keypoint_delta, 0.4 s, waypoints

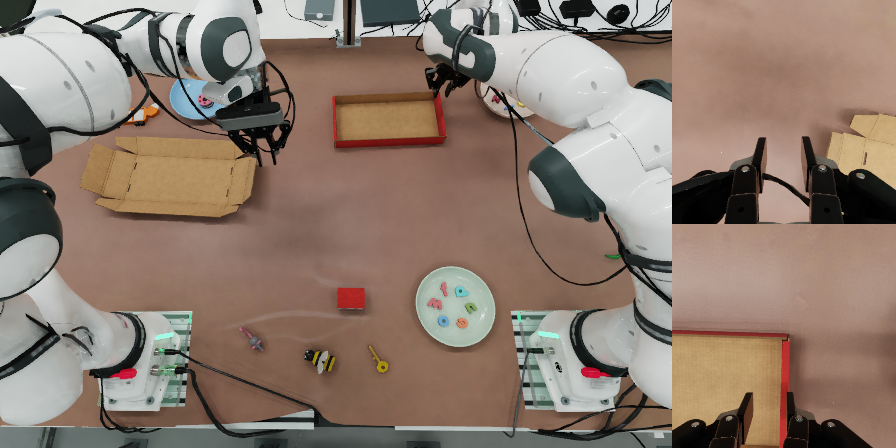R 290 841 695, -2 100 0, 100 2 5, 31. L -176 716 409, 5 90 -43, -99 -2 -15, 30. Camera 938, -2 94 33, 100 2 0

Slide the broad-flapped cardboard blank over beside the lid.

R480445469508494439510498473 L500500501496499498505498499
